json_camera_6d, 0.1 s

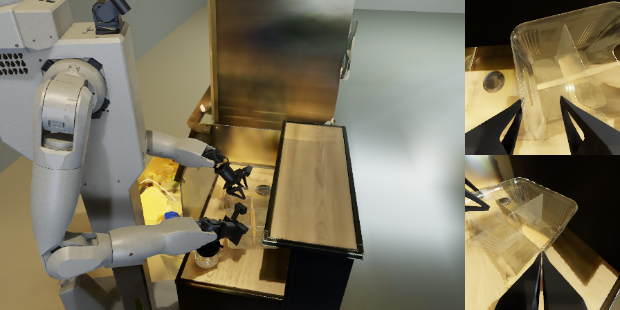R 50 286 1362, 63 15 76, 66 40 -63, 2. L 51 163 1544, 62 71 34, -25 58 -78, 61. Camera 1135, 0 -83 -56
{"right": {"position": [0.050, 0.286, 1.362], "rotation": [0.399, -0.904, -0.155, 0.664, 0.401, -0.631], "gripper": 0.002}, "left": {"position": [0.051, 0.163, 1.544], "rotation": [0.748, -0.395, -0.533, -0.247, 0.580, -0.776], "gripper": 0.061}}

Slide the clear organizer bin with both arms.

{"right": {"position": [0.046, 0.288, 1.353], "rotation": [0.399, -0.902, -0.167, 0.665, 0.410, -0.625], "gripper": 0.003}, "left": {"position": [0.052, 0.167, 1.537], "rotation": [0.747, -0.394, -0.535, -0.273, 0.552, -0.788], "gripper": 0.060}}
